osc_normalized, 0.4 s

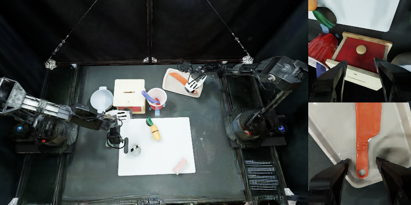R 246 -231 16, 12 11 -99, 70 -71 0, 50. L 75 124 100, 44 -35 -83, 4 93 -37, 50. Camera -239 9 919, 40 -3 -91, -3 -100 1

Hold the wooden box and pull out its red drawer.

[-0.021, 0.063, 0.303, -0.005, -0.003, -0.027, -0.45, 0.000, 0.000, 0.000, 0.000, 0.000, 0.000, -0.44]
